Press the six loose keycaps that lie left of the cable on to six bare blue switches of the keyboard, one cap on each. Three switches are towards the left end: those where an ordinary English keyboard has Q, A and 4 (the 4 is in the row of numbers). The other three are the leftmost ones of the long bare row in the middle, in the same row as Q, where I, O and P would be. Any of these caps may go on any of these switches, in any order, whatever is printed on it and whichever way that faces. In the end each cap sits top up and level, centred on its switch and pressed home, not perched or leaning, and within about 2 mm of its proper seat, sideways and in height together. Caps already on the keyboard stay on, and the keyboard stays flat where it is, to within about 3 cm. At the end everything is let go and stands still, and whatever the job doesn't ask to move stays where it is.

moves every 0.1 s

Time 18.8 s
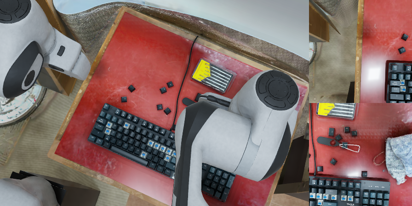C576 R548715289498600500593502464079e508628182 L441716327499600499593501463079e400628221

L505507499500502500500
L509514498500503500500
L520532495500508500484
L530549492500512500484
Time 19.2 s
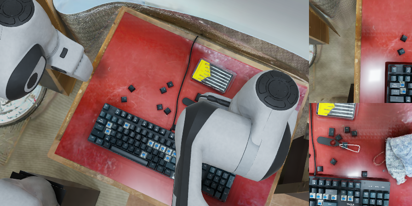C576 R548715289498600500593502464077e508628182 L443718327499600501592502460060e400627223

L541567490499516500476
L546578488498518500489
L548581488497520499477
L547581488496521500500
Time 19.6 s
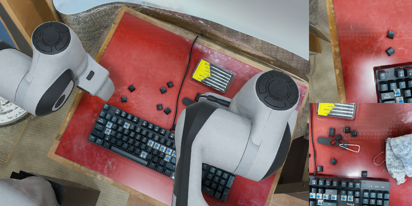C576 R548715289498600500593502464077e508628182 L455737324499600503583502445030e405624236

L543574490496520500494
L539567492496519500505
L533556494497516500500
L529546496497513500500
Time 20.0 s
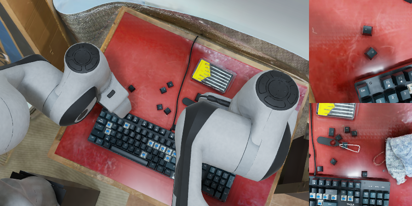C576 R548715289498600500593502464077e508628182 L466755321499600502573501431028e416622254

L523534498498509500500
L518526500498506500500
L512516501499504500500
L507510501499503500500
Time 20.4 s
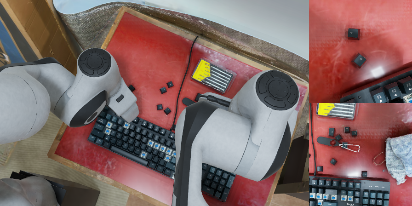C576 R548715289498600500593502464077e508628182 L470762320500600500570500428028e422624263

L504506501
L503504500
L503504500
L503504500
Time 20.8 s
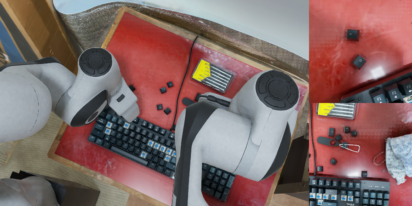C576 R548715289498600500593502464077e508628182 L470762320500600500569500428028e423624264

L503504500
L502504500
L501503500
L500502500
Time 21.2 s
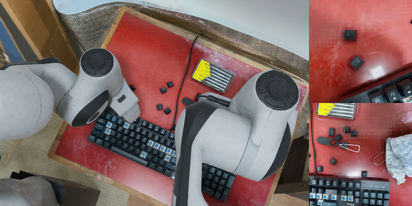C576 R548715289498600500593502464077e508628182 L471763320500600499568500427028e424624265

hold
hold
hold
hold
L502502501501491500500
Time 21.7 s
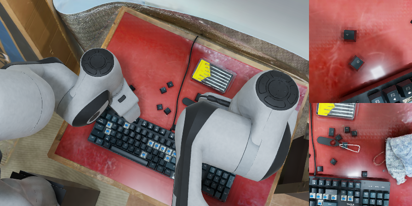C576 R548715289498600500593502464077e508628182 L471764320500600499568500427028e424624265

L504505502501481500500
L509511504500463500500
L513517505500448500500
L515520505499442501500
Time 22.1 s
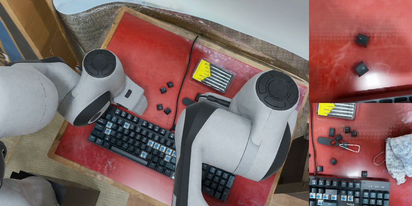C576 R548715289498600500593502464077e508628182 L473765321500600501589500455028e426625268

L515521505499440501500
L512517505499454500500
L509513505500468500500
L504507504500482500500
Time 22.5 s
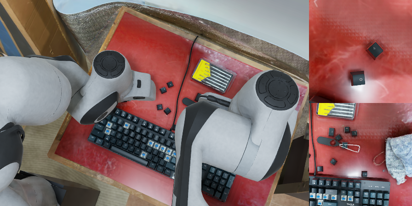C576 R548715289498600500593502464077e508628182 L477770322500600500600500498028e430628273

L502503503500490500500
L500500502500494500500
L500499501500496500500
L500499501500496500500
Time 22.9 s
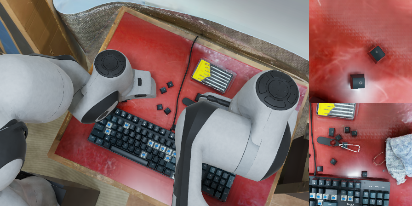C576 R548715289498600500593502464077e508628182 L477771323500600500600500502028e431628274

L500499500500497500500
hold
hold
hold
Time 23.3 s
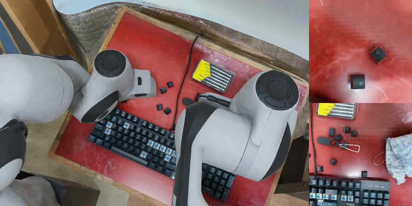C576 R548715289498600500593502464077e508628182 L477771323500600500600500504028e431628275

L500509503
L500518507500499500500
L501531510
L501542510500499501500
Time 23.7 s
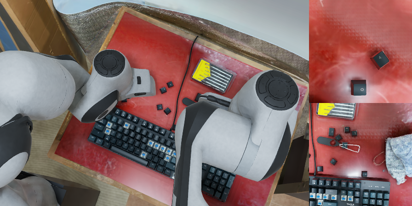C576 R548715289498600500593502464077e508628182 L477774324500600500600500506028e433630278

L502542508
L503538505
L503527503
L503518503
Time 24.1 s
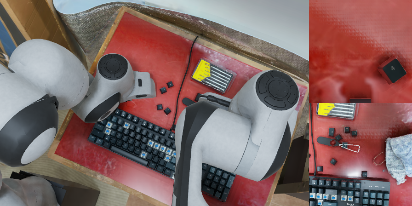C576 R548715289498600500593502464077e508628182 L477784325499600499600501507028e440636286

L502510503
L502506502
L501505502
L501506501
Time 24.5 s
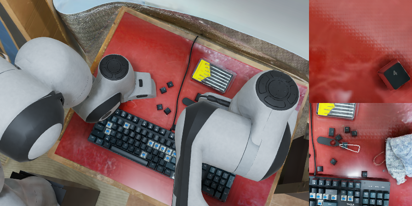C576 R548715289498600500593502464077e508628182 L477786326499600500600501507028e441638287

L501506501
L501507500
L501507501
L501507501
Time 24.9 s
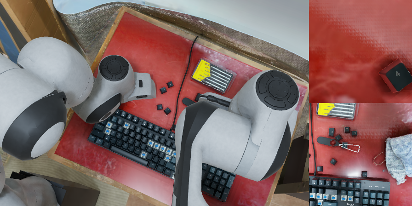C576 R548715289498600500593502464077e508628182 L477787326499600500600501507028e442638288

L501506501
L502504501
L502503501
L502502501
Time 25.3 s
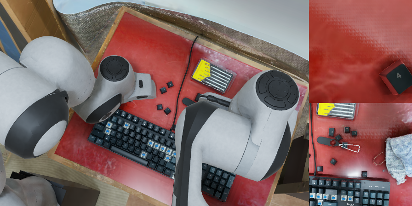C576 R548715289498600500593502464077e508628182 L477788326499600500600501506028e443639289

L501502501
hold
hold
hold
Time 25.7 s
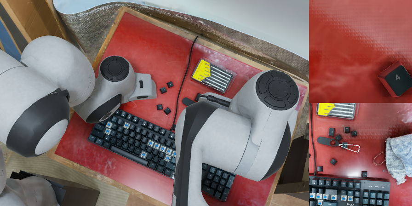C576 R548715289498600500593502464077e508628182 L477789326499600500600501506028e443639289

L500501500
hold
L500502500
L500503500
L500503500
L500503500
L500503500
L500503500
L500503500
L500503500
L500503500
L500503500
L500503500
L500503500
L500503500
L500503500
L500503500
L500498500
L500494500
L500494500
L500494500
L500495500
L500496500
L500496500
L500496500
L500496500
L500496500
L500496500
L500496500
L500496500
L500496500
L500496500
L500496500
L500496500
L500496500
L500496500
L500496500
L500496499
L499496498
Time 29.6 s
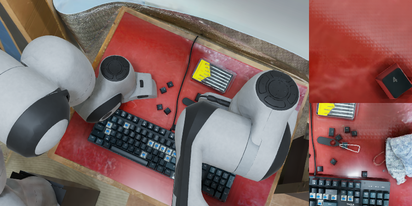C576 R548715289498600500593502464078e508628182 L477788326500600500600500506028e443639289

L499496498
L498497497
L498498497
L498499497
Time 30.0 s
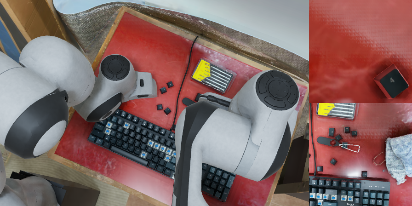C576 R548715289498600500593502464078e508628182 L478788327499600500600501506028e443639289

L498500497
L498500497
L499500498
hold
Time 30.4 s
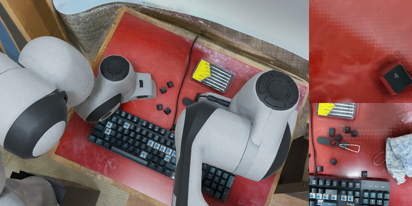C576 R548715289498600500593502464078e508628182 L477788326499600500600501506028e442639288

hold
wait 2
L500500500500500500495
L500500500500500500495
L500500500500500500495
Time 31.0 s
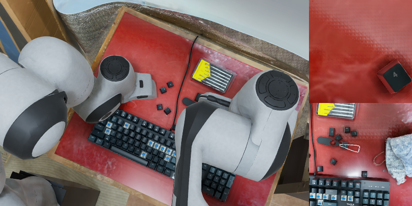C576 R548715289498600500593502464078e508628182 L477787326499600500600501506018e442638288

L500500500500500500495
L499500500500500500495
L499500500500500500495
L500500500500500500495
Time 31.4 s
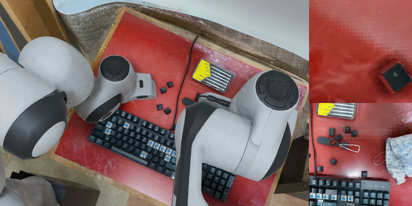C576 R548715289498600500593502464078e508628182 L477787326499600500600501506015e442638288

L500500500500500500495
L500493499500500500495
L501485499500500500508
L507470490500501500500
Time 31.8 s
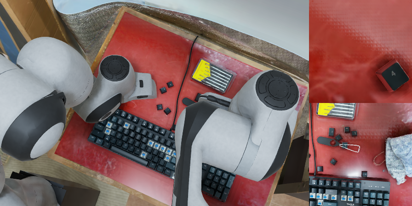C576 R548715289498600500593502464078e508628182 L477786326499600500600501506015e441637286

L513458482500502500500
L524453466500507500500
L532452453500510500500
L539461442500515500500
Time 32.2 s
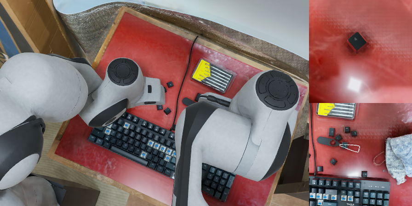C576 R548715289498600500593502464078e508628182 L484774317499600500600501498014e436630276

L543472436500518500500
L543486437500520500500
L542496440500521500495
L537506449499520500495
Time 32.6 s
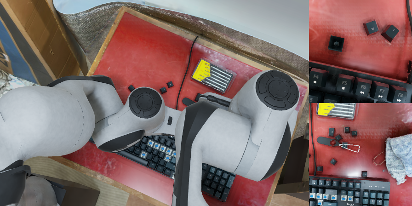C576 R548715289498600500593502464078e508628182 L497768298500600500597500477001e434627266

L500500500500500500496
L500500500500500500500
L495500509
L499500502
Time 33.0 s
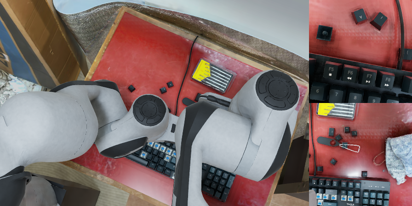C576 R548715289498600500593502464078e508628182 L498768296500600500597500476000e435627265

L501500499500502500508
hold
L500503505494503501514
L498506511488504503507
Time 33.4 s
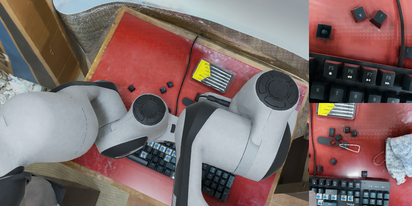C576 R548715289498600500593502464078e508628182 L497768295499600498597500474007e435627266

L495512526476506507516
L494517541466507510509
L497523550457508512523
L501530554452508514510
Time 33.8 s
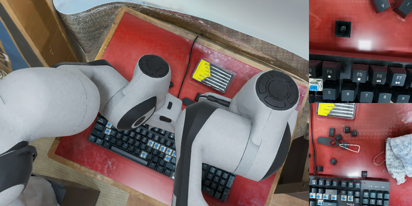C576 R548715289498600500593502464078e508628182 L491767303485594468594503466026e436630274

L505538548454507514508
L508545540458506514500
L510546527470505511500
L509542518481504508500
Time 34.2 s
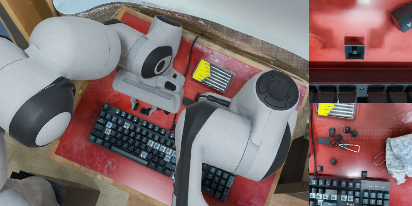C576 R548715289498600500593502464078e508628182 L491774312473572436592500460030e445644294

L506531513490504505500
L503518511496503503500
L500508510499503502500
L499505510
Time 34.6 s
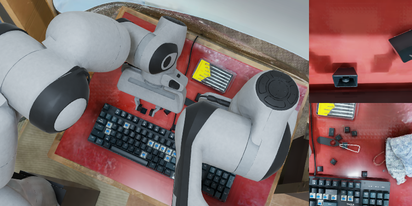C576 R548715289498600500593502464078e508628182 L493779313471567431591499460030e449651300

L498505509
L497506508
L498506507
L499507505
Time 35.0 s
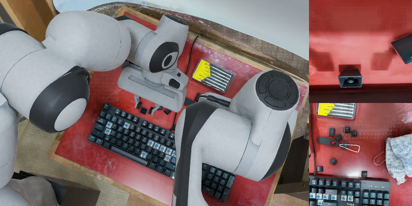C576 R548715289498600500593502464078e508628182 L493779314469567433590500457030e449652300

L499507503
L500506502
L500504501
hold
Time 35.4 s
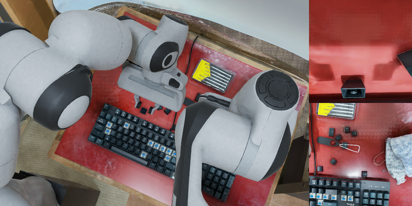C576 R548715289498600500593502464078e508628182 L492781315468566432590500457030e449653302

hold
L500497500
L500497500
L500497499
L499498499
L499498499
L499498499
L499498499
L499498499
L499498499e498497498
L497498499500498500500e498497498
L496499499e497497499
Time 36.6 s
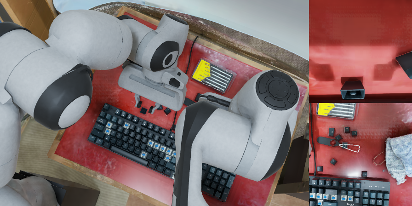C576 R548715289498600500593502464078e508628182 L493781315468567433591500458030e450653302

L496499499e498497499
L497499498
L497499497
L498499497
L498499497
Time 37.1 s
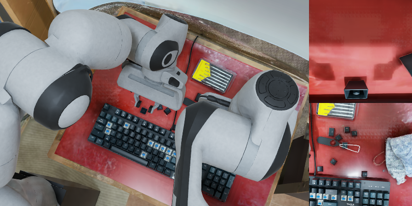C576 R548715289498600500593502464078e508628182 L492781316468566432591501458030e449653302

L498499497
L499500498
hold
hold
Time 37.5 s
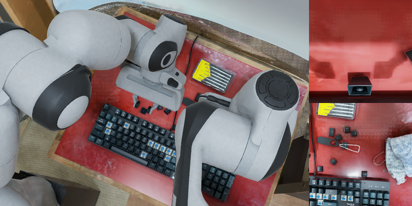C576 R548715289498600500593502464078e508628182 L491780315468566432591501458030e449653301

L502501500
L502501500
L502501500
hold
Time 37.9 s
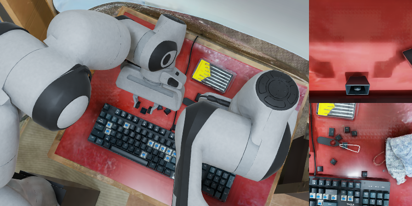C576 R548715289498600500593502464078e508628182 L492780315469566432591501459030e449653301

L501507500
L500513500
L500517500
L500520500
